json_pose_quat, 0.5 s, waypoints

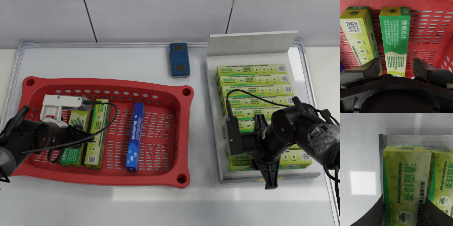R 239 -202 112, 1 9 -100, 100 2 1, 26. L 327 244 89, 37 -4 -93, 12 99 0, 54. Camera 7 0 868, 43 -1 -90, -3 -100 0
{"right": {"position": [0.239, -0.202, 0.112], "rotation": [0.031, -0.701, -0.712, -0.035], "gripper": 0.026}, "left": {"position": [0.327, 0.244, 0.089], "rotation": [0.190, 0.058, 0.980, -0.010], "gripper": 0.054}}

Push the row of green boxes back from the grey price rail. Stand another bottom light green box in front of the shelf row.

{"right": {"position": [0.238, -0.206, 0.107], "rotation": [0.034, -0.700, -0.713, -0.023], "gripper": 0.009}}
